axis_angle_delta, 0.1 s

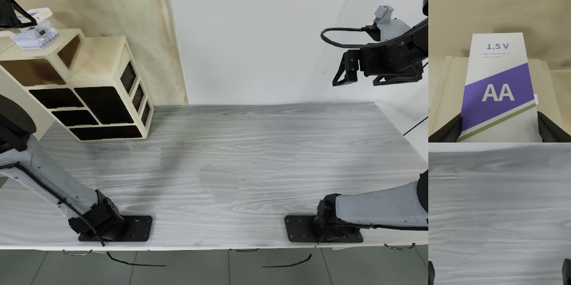R 275 -346 304, 49 1 -87, -1 -100 -2, 98. L 409 502 407, 84 3 -54, 6 -100 4, 53. Camera -100 -4 553, 60 2 -80, 1 -100 -3

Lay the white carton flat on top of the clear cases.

right position: 0.0 0.0 0.0
left position: -0.7 -0.7 0.4; rotation: 0.79 -0.58 0.19 2.0; gripper: 4.7
